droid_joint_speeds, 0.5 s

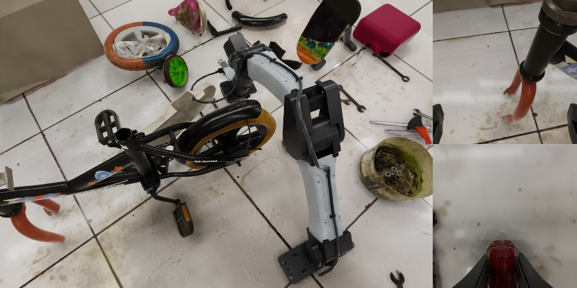R joints -4 137 114 -53 -5 -2, 520 -247 17, 24 6 -97, -3 -100 -7, 20. L joints 52 69 76 -52 41 34, 276 389 304, 84 0 -54, 0 -100 0, 98. Camera 112 17 702, 37 -19 -91, -45 -89 0

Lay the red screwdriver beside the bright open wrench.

[0.00, 0.00, -0.01, 0.01, -0.01, -0.01, 0.90, 0.00, 0.00, 0.00, 0.00, 0.00, 0.00, 0.00]
